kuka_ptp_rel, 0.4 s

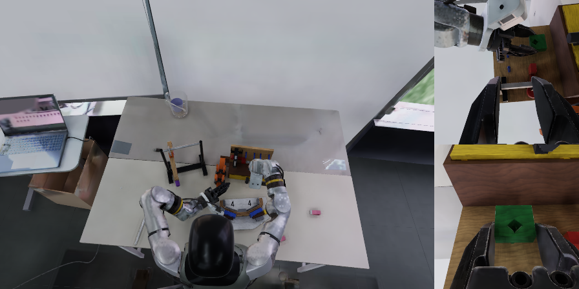R joints -80 -42 52 48 -72 -64 39, 419 -168 107, 48 -3 -87, 10 100 1, 34. L joints -95 40 -126 -26 -13 36 56, 298 -44 152, 60 -80 -2, 5 7 -100, 26. Camera -90 -17 1136, 51 2 -86, 4 -100 0

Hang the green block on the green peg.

R: PTP_REL {A1 -1.43, A2 1.27, A3 1.36, A4 3.25, A5 -2.25, A6 -0.15, A7 -3.42}
R: GRIP(0.0)
L: GRIP(27.1)
